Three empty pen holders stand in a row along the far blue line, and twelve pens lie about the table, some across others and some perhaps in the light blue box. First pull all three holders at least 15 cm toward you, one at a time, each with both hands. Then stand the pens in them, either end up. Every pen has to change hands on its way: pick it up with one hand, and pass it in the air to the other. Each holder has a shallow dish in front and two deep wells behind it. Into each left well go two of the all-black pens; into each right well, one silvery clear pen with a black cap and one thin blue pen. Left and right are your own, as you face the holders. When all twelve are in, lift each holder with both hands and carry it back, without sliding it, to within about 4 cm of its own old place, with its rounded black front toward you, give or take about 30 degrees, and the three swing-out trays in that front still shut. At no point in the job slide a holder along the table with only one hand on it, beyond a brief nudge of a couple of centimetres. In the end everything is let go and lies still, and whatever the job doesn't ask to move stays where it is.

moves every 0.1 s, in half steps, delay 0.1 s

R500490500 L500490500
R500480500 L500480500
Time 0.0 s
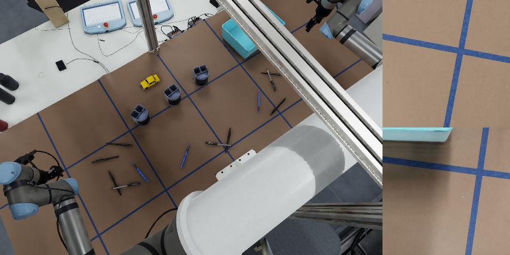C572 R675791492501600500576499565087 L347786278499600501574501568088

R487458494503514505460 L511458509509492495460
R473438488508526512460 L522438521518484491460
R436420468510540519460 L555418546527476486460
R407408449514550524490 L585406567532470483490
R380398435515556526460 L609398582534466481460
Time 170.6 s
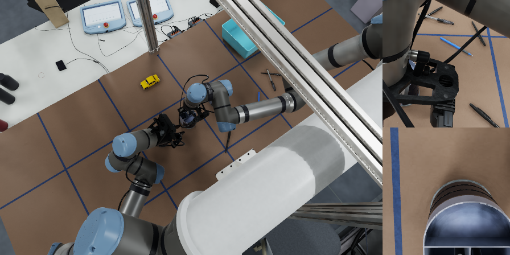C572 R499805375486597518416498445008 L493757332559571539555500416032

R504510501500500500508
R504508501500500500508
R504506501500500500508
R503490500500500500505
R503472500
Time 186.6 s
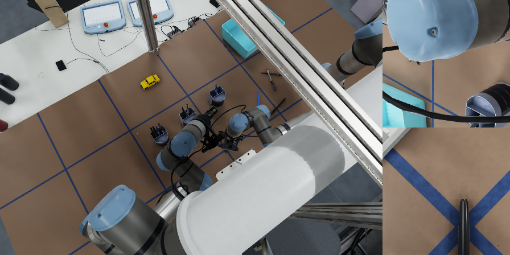C572 R556838340500600500403500523014 L526750351537567565440570461032

hold
hold
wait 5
R500498500500500500487
R500498500500500500487
R500498500500500500487
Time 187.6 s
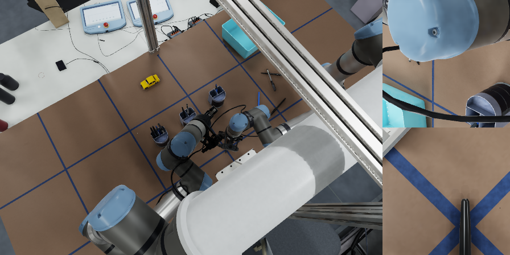C572 R556839340500600500403500523013 L526750351537567565440570461032

hold
R498482499496504502489
R498464499493506505489
R493432505483518512489
R488406511475528518490
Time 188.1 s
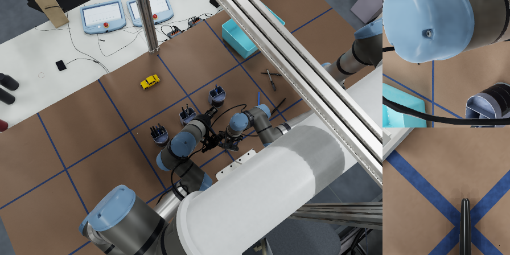C572 R556837340499600499403499524011 L526750351537567565440570461032

R476376526465536523490
R467354540461542528490
R458338551459544528490
R453330557457546530490
R463368545467536522490
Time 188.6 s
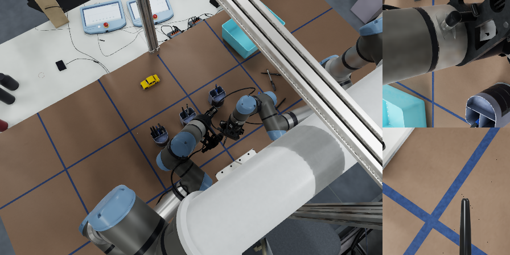C572 R552819345486598484409494542011 L526750351537567565440570461032

R463366548467536522490
R462362549465536523490
R457348555463540526490
R453334560461542528490
R465370546469532521490
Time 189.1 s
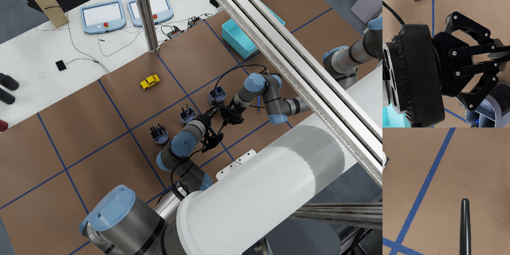C572 R546797352469590471421493561011 L526750351537567565440570461032

R465366549468534523490
R464362550467536524490
R463370548463540526490
R465378546461542528490
R476412532469534521490
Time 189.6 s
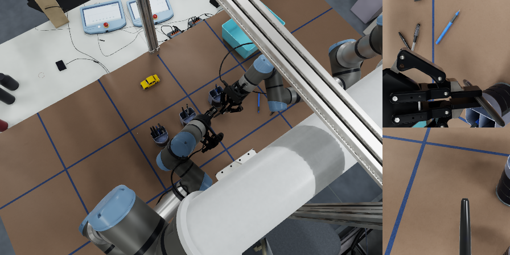C572 R541778359453581464434495575011 L526750351537567565440570461032

R485442521477522515490
R491470514488514508490
R496486507493506505490
R498496506
R499500504
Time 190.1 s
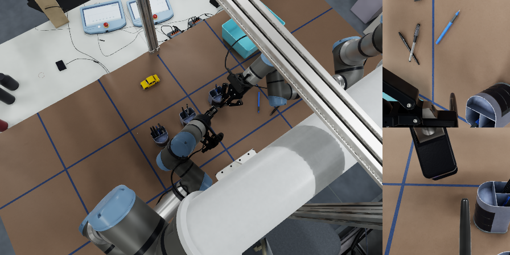C572 R538767363441571461445500583011 L526750351537567565440570461032

hold
hold
hold
hold
hold
